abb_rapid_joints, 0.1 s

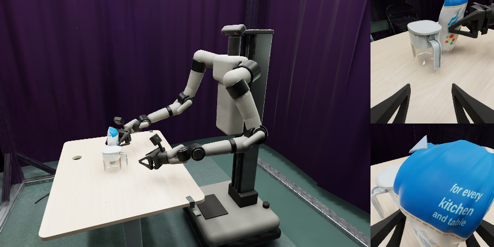R joints -11 10 -8 -68 5 -7 -45, 659 -68 98, 62 75 -21, 77 -64 0, 71. L joints 21 26 0 -116 9 8 -37, 532 125 89, 72 -65 -25, -67 -74 0, 54. Torso joints 477. Base. Camera 669 1097 614, -31 -89 -34, -95 33 0
T_ROB_R: MoveAbsJ [-11.1,9.6,-7.6,-68.4,4.7,-6.8,-45.0], vmax, fine, tool0;
T_ROB_R: g_MoveTo 70.7;
T_ROB_L: MoveAbsJ [21.0,26.5,-0.1,-115.5,8.8,8.3,-36.6], vmax, fine, tool0;
T_ROB_L: g_MoveTo 54.3;
Set_torso [477.4];
Set_base [0.0,0.0,0.0];

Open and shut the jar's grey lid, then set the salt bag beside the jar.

T_ROB_R: MoveAbsJ [-8.4,13.8,-8.0,-75.5,7.7,-4.0,-45.0], vmax, fine, tool0;
T_ROB_R: g_MoveTo 71.9;
T_ROB_L: g_MoveTo 54.9;
